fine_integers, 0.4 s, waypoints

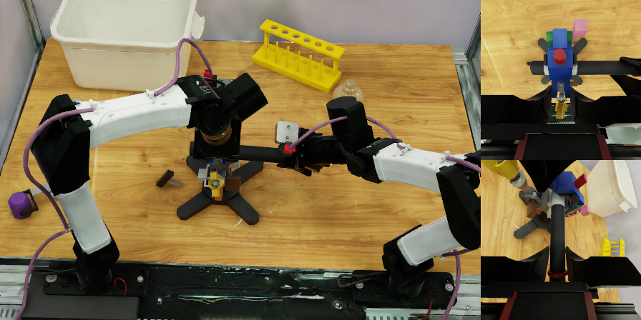R 239 -63 140, 30 86 -42, 86 -6 50, 32. L 209 69 168, 53 -1 -85, -3 -100 -1, 36. Camera -668 0 1199, 64 2 -77, 3 -100 0
23901,-6336,13998,-14727,-18873,-14533,3196,20914,6871,16846,-30138,560,-8734,3603

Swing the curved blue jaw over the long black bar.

23872,-6332,13983,-14723,-18872,-14525,0,19688,6839,15477,-30528,627,-7822,2952
